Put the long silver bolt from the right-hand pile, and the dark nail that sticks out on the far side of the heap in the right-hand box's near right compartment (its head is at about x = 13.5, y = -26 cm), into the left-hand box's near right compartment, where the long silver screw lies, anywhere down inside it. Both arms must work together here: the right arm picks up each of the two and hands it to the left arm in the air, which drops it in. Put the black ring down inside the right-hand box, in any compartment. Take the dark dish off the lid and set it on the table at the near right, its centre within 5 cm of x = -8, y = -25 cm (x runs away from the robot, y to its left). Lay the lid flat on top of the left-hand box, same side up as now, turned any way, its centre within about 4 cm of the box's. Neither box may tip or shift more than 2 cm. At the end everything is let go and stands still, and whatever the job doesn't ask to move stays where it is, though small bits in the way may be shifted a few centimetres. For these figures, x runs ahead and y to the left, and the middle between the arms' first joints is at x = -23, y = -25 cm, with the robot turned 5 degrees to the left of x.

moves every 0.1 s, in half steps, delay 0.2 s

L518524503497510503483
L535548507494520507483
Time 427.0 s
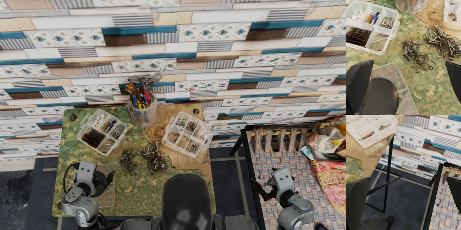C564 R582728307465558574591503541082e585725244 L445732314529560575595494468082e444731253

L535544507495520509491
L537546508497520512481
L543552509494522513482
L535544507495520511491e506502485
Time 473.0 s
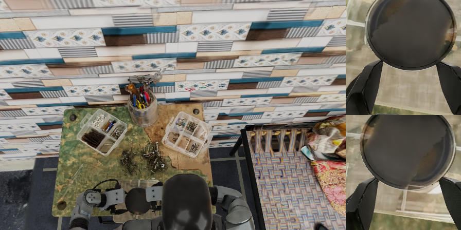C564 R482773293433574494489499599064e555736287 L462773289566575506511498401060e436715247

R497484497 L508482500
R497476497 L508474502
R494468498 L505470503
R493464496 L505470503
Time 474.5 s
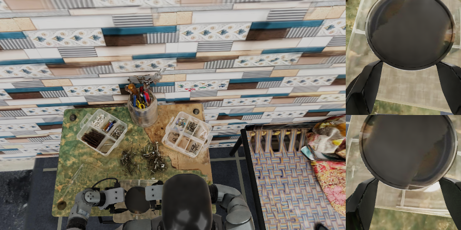C564 R483769294435576494490499599064e554735288 L462767289566575506511499401060e435710247

R495492497 L505498497
R495492497 L505498497
R493492496 L504498499
R493492496 L504498501
R493492496 L504498501
R493492496 L504498499
R493492496 L502498499
R493492496 L502498499
R494492498 L502498499
R494492498 L502498499
R494494498 L504498499
R496494499 L504498499
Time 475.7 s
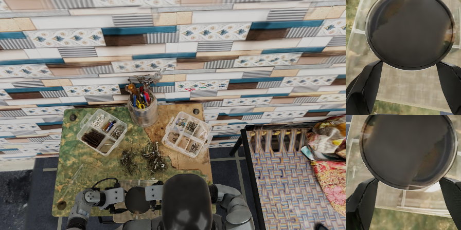C564 R483769293435575494490499599064e554735288 L462767289565575506511498401060e435710247

R496494499 L504498501
R496494499 L504498501
R508494500 L516498502
R520494501 L527498501
R529496501 L537498502
R521498499 L529498501
R519498499 L529500501
R525500500 L531500500
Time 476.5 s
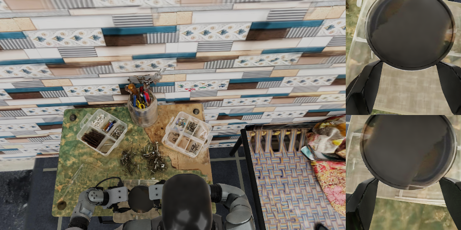C564 R487768294434575494490498599064e558734288 L466767290566575506511499401060e435710247

R531500500 L537500502
R531498500 L539498502
R531498502 L539498502
R531498502 L539500502
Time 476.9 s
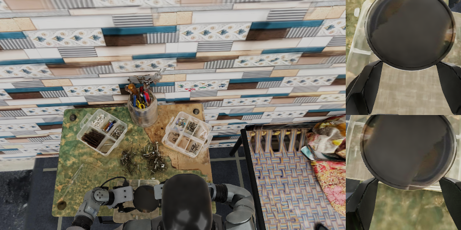C564 R491768295434575494489498599064e562733288 L470767290566575506511498401060e435710247

R531500500 L539500502
R531498500 L539500502
R531498500 L539500500
R529498500 L539498500
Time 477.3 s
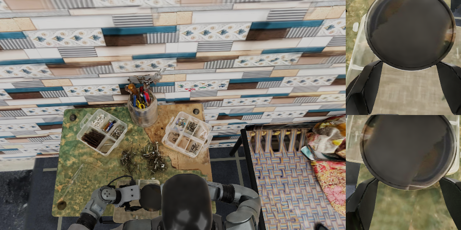C564 R498768296434575495490498599064e569732286 L477767291565575506511498401060e435711249

R529500500 L539500500
R531498500 L541498501
R531498500 L541498501
R531498500 L541498501
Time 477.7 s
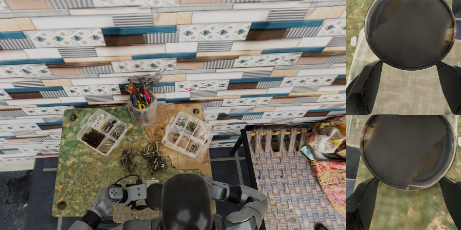C564 R502768296434575495490498599064e574730285 L482767292565576506511498401060e435713251

R531500500 L541500501
R532500498 L541498501
R530498498 L539498500
R529498500 L541498501
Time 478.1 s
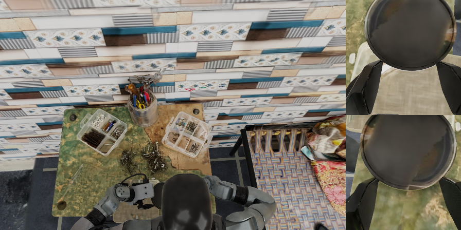C564 R508768297434575495490498599064e579727282 L488767293565576506511498401060e436716254

R531498500 L541498501
R532498498 L541498501
R530500498 L541498501
R529500500 L539498502
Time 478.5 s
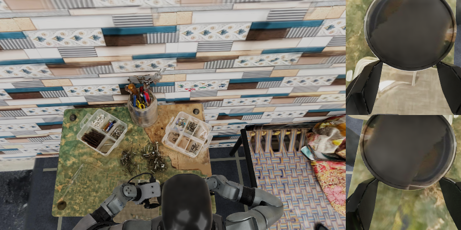C564 R514768298434575495490498599064e583724280 L493767294565576506511498401060e437720257

R527500499 L537496502
R525500499 L534494503
R523500498 L532494503
R521500499 L532494503
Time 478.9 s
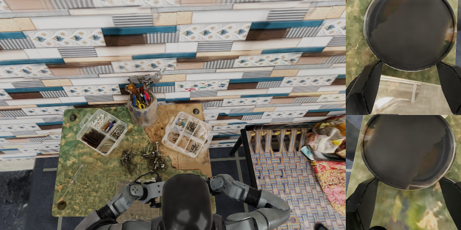C564 R519768299434575495489498599064e587721277 L498768294565576505511497401060e439724260

R519500499 L529494501
R515506498 L526496503505502497500
R513508497 L522500502505502497500
R513512497 L522502502507502498500
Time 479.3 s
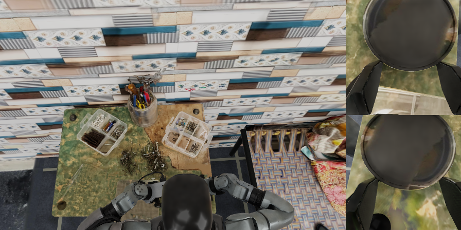C564 R522768299433574494489498599064e589719276 L502768294564577505512497401060e441727262

R513512499 L522500504507502496500
R513512499 L521500506505504495500
R511510499 L522498504505504495500
R511510497 L520498503505504495500
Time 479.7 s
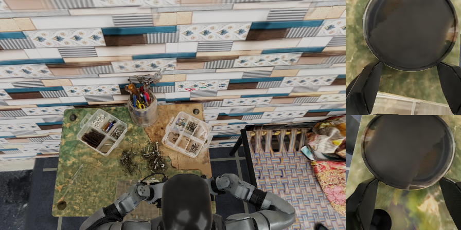C564 R524769299433574494489499599064e589719275 L503770294563577506513497401060e442728263

R511510497 L520496503505504495500
R509508496 L520496503505504495500
R509510496 L518496503505504495500
R507512496 L516498502503504495500
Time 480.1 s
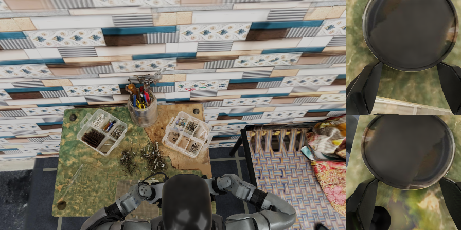C564 R525770299433574494489498599064e589719274 L504771295563577506512498401060e443729263

R505514495 L514498502503504495500
R505514495 L514500504505504495500
R505514495 L514500502505504495500
R505514495 L514500502506504493500
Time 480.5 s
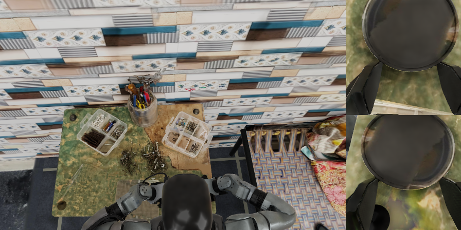C564 R525771299433574494489498599064e589719274 L505772295563577506512497401060e443730263

R505516495 L514500502505502495500
R505512495 L514496502505504495500
R503508495 L513496499503502495500
R504506493 L513496499
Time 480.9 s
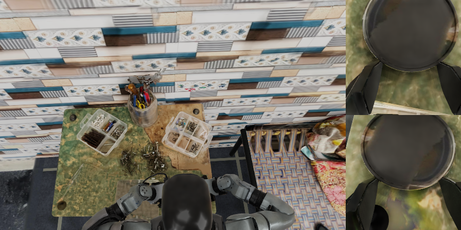C564 R525773300433574494489498599064e589720274 L505773295564577507512499401060e443730263

R502506492 L513496499
R502504492 L511496499
R502504492 L511496499
R502504492 L511496499
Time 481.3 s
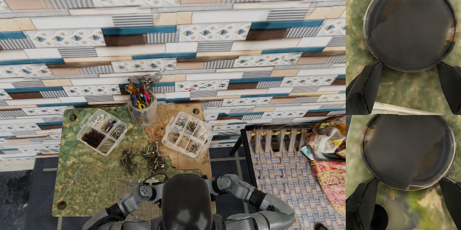C564 R525773300433574494489498599064e589720274 L505773295564576507512499401060e443730263

R502504492 L511496499
R502504492 L511494499
R502504494 L511496499
R502502494 L511496499
R502502494 L511496499
R502502494 L511496499
R501502496 L511496499
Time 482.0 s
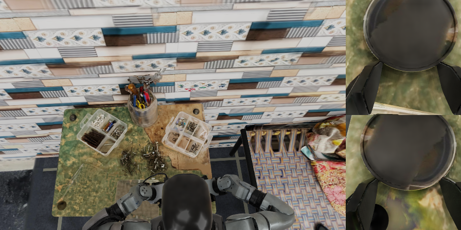C564 R526773300433574495490498599064e589720273 L505773295564576507512499401061e443730263

R501502496 L509496498
R505502495 L505496497
R511502497 L501496498
R515500498 L494496498
R520500501 L487496501
R525498507 L482492504
R532498511 L483490502
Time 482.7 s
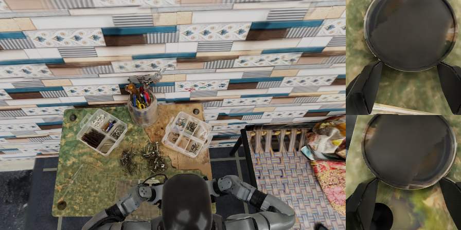C564 R526773298431572492487499599064e590719273 L504773294565575506511498401061e442729262

R527460516501506496500 L489450503501500498500
R520424518500510494500 L494412507499500496500
R508430523498516493500 L497416510495496488500
R502458530496522493500 L497444512492494483500
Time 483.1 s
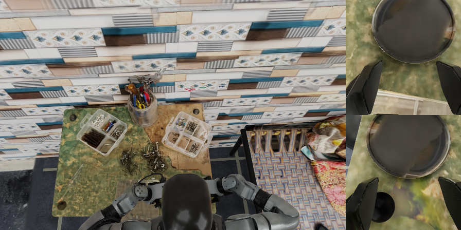C564 R529767299432573493489499599064e591716272 L502766295566575507512498401061e440726261

R507480537496528491500 L495464517491490481500
R511488536498524491500 L495474519492492483500
R511494536498526491500 L495478519493490481493
R510500540498528491500 L495480519491490479493
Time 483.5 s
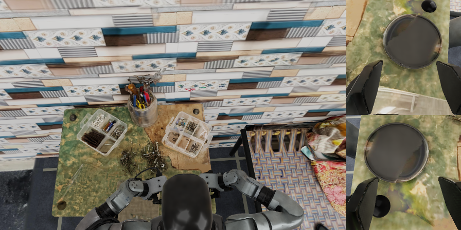C564 R529760303433574498500503600064e592713274 L501758297573568506516491402061e439725261

R511502544497530489500 L492480521490488477500
R512502534499522489500 L495486517494492484500
R513502535497524489460 L495488517492492483500
R514504539497528489460 L495486519491492481500
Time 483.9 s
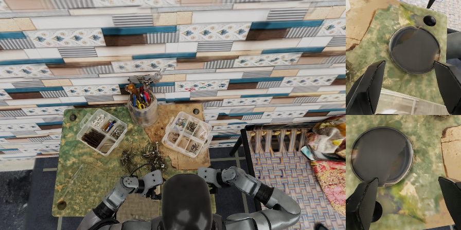C564 R528760307435576505512504599064e591714276 L501756300580560506520483403055e440726260

R513502545497532489460 L492482523489490478500
R517504536499524489479 L493486517493492486500
R519504536499524489491 L495486517494492484493
R518502542499528489500 L495484519493492481493
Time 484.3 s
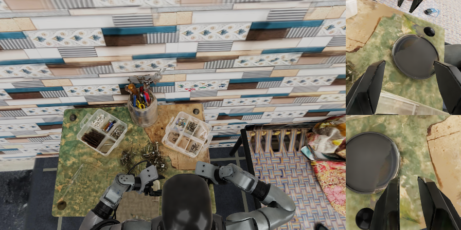C564 R527760312438578511525506597014e589716279 L500754302586551507522474406055e441727259

R516502548497532489500 L494482523490490477500
R517502536497524489500 L493486517494492484500
R520502534497526489500 L495486517494492484500
R519502538497528489500 L495484517493492481500
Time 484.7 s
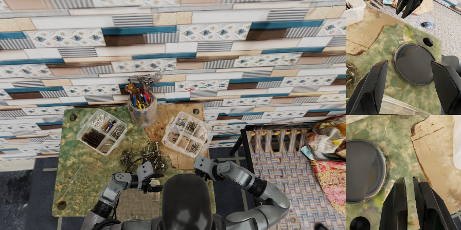C564 R527760317442580517537507593008e586719282 L499752305591541508524466409048e442729259

R517500546497532489500 L492482521489490478500
R521500537499524489500 L493486517494492484500
R522502535497524489500 L493486517494492484492
R519500538497528489500 L495484519493492481492
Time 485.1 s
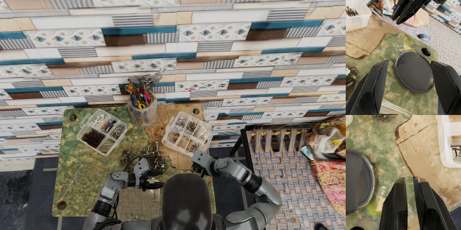C564 R527760321447582522549508587008e581722285 L498750308594532511525458412048e443730260

R515500543497532489500 L494480523490490477500
R520500532497524489500 L495484517494492484500
R524500533497524489500 L494486515492492483500
R521500537497528489500e480496521 L493484517491492481500
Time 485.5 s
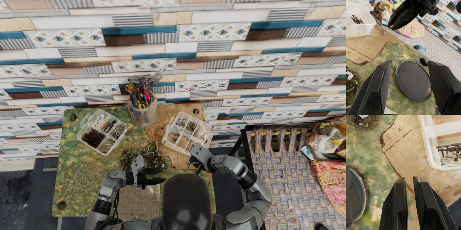C564 R527761327454585527561508578008e576725289 L497748311597521516524450417041e444732260

R516500540497532489500e479490525 L492482521487490478500
R516500525496522493500 L494484515492492485500
R510500523493520494500 L494484515492492483493
R510496534496524493500 L495482519493492481493
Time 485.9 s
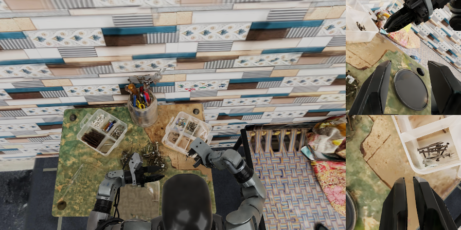C564 R529761332462587532572507569008e571725292 L496746314597512520523442422041e446733261

R512496539494528490500 L494482523490490477500
R516498525496520493500 L494486515494494484500
R514500525496520493500 L494486515492492483500
R510496532496524491500 L493482517491492481500
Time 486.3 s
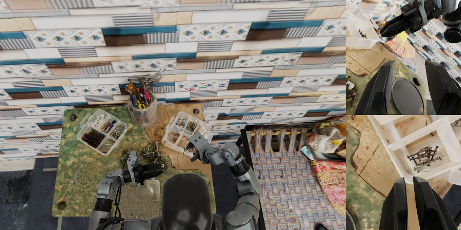C564 R529761336468588534580506559008e568724295 L495744316597503524521437425035e447734262

R509496538496528491500e481478526 L494478521490490477500
R512496526496518493500e499476518 L496484515494494484500
R512498526496518493500 L495484517492492483493
R509498529496522493500 L493484519491492481493
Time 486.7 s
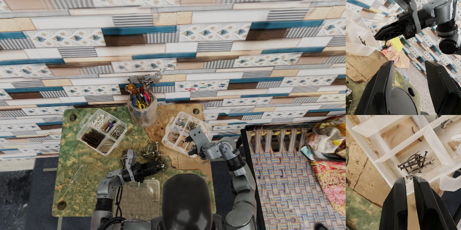C564 R529761342476590536588505547008e564723298 L494742319595493530516430431035e448736262

R509496536496528491500 L492480521490490477500
R510496525498520493500 L494484515494494484500
R509494527498518493500e493472519 L496484515492494483500
R508492531498520493500e490468520 L495482517492492483500
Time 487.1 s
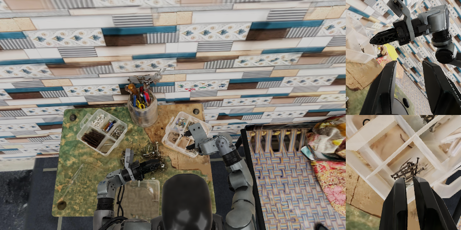C564 R529762346484592536594503535008e561720301 L493740322592485536512424436028e450737263

R508494533498522493500 L495482519491492479500
R510498525496520493500 L494482515492494483500
R510496517500512494500 L493484517493494481493
R511494511502506494500 L495482517493492481493e519512505
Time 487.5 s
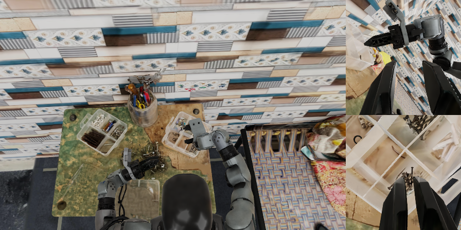C564 R529762350489593536597502525008e559717303 L492738324589478541508420441028e451738263

R510490509 L495482517491492479500e521514506
R509492506 L494482515492494483500
R509492506 L494484513493494486500
R507492506 L497484512495494486500
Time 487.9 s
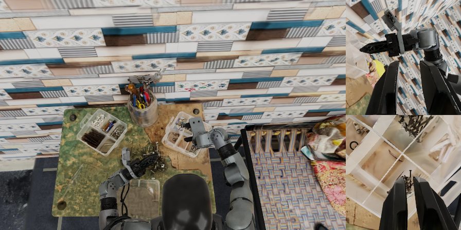C564 R529762351492593535598501521008e557716304 L491737327584471547502416446022e454740264

R509492506 L499484512495496486500
R509492506 L497486510495496486500
R507492506 L499488510495498488500
R509492506 L500486508497498489500
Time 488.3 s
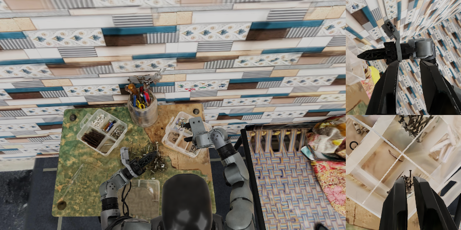C564 R529762351492593535598501521008e557716304 L490735329579467552497414449022e455741264

R509492506 L500488506498498491500
R507492506 L500488506498498491493
R509492506 L500488506498498491493
R509492506 L500488506496498491500
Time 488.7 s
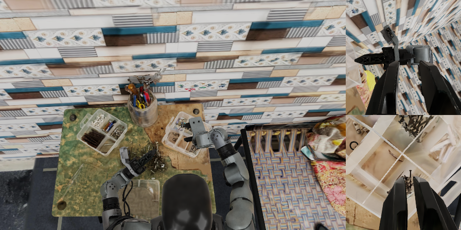C564 R529762351492593535598501521008e557716304 L489734331576464555494413452021e457742264

R509492506 L500488506497498489500
R509492505 L500488506497498489500
R509492506 L500488506497498489500
R509490506 L500488506496498491500
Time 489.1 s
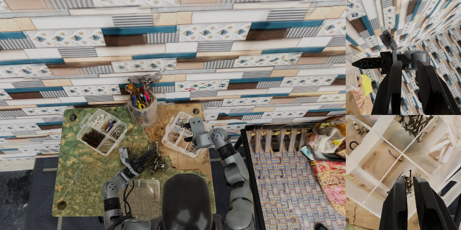C564 R529762351492593535598501521008e557716304 L488733332572462558490412454016e458742264

R507490506 L500488506496498491500
R509492506 L501490504500500494500
R507490506 L504490501
R507490506 L504492499
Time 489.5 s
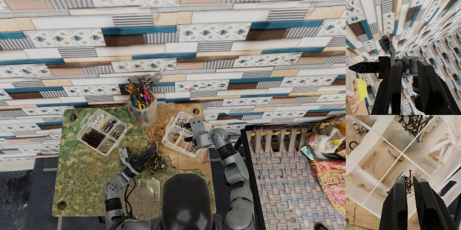C564 R529762351492593535598501521008e557716304 L488732334569460561487411456016e459743264

R507490506 L506490500
R507490506 L506492500
R507492506 L506492500
R507492506 L506492500
R507490506 L506492500
R507490506 L506492500
R507490506 L504494499
